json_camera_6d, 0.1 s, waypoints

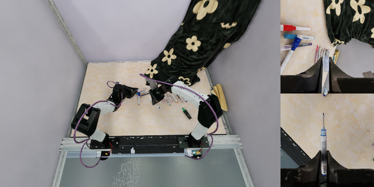R 94 65 929, -48 42 77, 67 -39 63, 10. L -33 -31 999, 49 -48 73, 22 -74 -63, 12. Camera 963, -3 -50 -87
{"right": {"position": [0.094, 0.065, 0.929], "rotation": [-0.562, -0.822, 0.097, 0.675, -0.387, 0.628], "gripper": 0.010}, "left": {"position": [-0.033, -0.031, 0.999], "rotation": [-0.842, -0.472, 0.261, 0.219, -0.742, -0.634], "gripper": 0.012}}

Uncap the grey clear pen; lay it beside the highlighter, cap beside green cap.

{"right": {"position": [0.149, 0.090, 0.924], "rotation": [-0.547, -0.828, 0.124, 0.727, -0.397, 0.561], "gripper": 0.000}, "left": {"position": [-0.058, -0.045, 1.007], "rotation": [-0.808, -0.566, 0.164, 0.397, -0.728, -0.559], "gripper": 0.000}}
